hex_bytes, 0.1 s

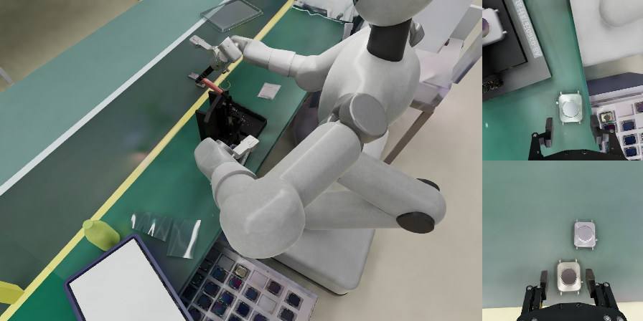R -186 850 1029, -56 76 31, 49 0 87, 49. L -26 854 462, 16 96 22, 78 1 -63, 50. Camera 1231, 0 83 55, 100 0 0

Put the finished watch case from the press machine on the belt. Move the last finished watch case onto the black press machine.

8027FB8008008008004C67FD7F68008008008004AF
